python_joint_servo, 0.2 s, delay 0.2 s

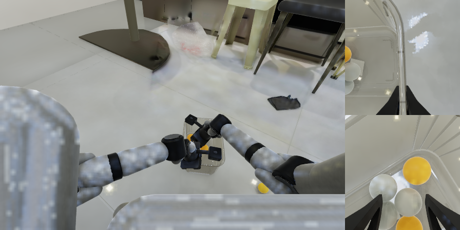R joints -14 8 -29 -71 -16 43 -37, 553 -57 56, 25 34 -91, 78 -63 -2, 53. L joints -20 30 -64 -107 -27 43 -49, 391 -38 118, 4 -35 -94, -98 15 -10, 7. Torso joints 18. Base. Camera 63 58 744, 69 0 -72, 0 -100 0
right.servo_j([-0.249, 0.148, -0.498, -1.239, -0.283, 0.759, -0.640])
right.gripper.move(0.053)
left.servo_j([-0.355, 0.525, -1.120, -1.875, -0.471, 0.758, -0.861])
left.gripper.move(0.007)
torso.move(0.018)
base.move(0.000, 0.000, 0.000)

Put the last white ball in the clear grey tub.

right.servo_j([-0.251, 0.267, -0.536, -1.495, -0.201, 0.922, -0.648])
right.gripper.move(0.054)
left.gripper.move(0.002)
base.move(0.000, 0.000, -0.001)
